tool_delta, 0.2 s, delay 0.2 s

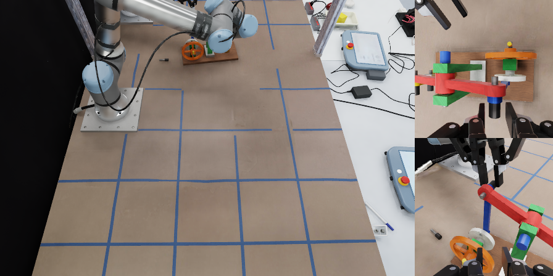R -2 805 1034, -48 59 64, 80 -1 61, 26. L -83 787 1146, 28 95 -10, -95 26 -16, 27. Camera 1018, 0 86 51, 100 0 0

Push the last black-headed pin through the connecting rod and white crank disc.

R485492507493502506499 L500500500500500500501
